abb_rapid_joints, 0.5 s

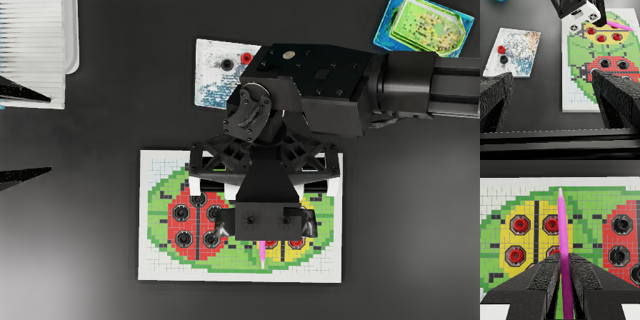R joints -9 26 6 39 71 -116, -54 -30 66, -62 0 -79, 1 100 -1, 7. L joints 17 -47 74 67 -16 -60, 27 184 182, 1 -94 -35, -100 -1 0, 59. Camera -4 -2 730, 1 -1 -100, -1 -100 1
T_ROB_R: MoveAbsJ [-9.2,26.4,5.7,39.2,71.0,-115.5], vmax, fine, tool0;
T_ROB_R: g_MoveTo 6.9;
T_ROB_L: MoveAbsJ [16.7,-46.7,74.4,66.7,-15.9,-60.3], vmax, fine, tool0;
T_ROB_L: g_MoveTo 59.0;

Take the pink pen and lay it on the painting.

T_ROB_R: MoveAbsJ [-16.1,41.7,0.2,55.8,79.4,-131.0], vmax, fine, tool0;
T_ROB_R: g_MoveTo 0.0;
T_ROB_L: g_MoveTo 58.7;
